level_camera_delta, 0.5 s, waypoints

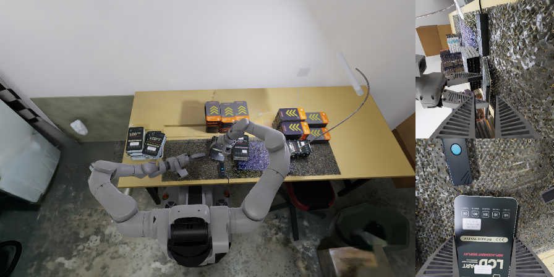R 90 1346 750, -27 95 17, -95 -29 9, 96. L -21 1315 681, 84 32 45, -37 93 3, 32. Camera 1379, 1 85 53, 100 -1 0

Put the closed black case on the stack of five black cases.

R500500500500500500493 L534521506501497490499
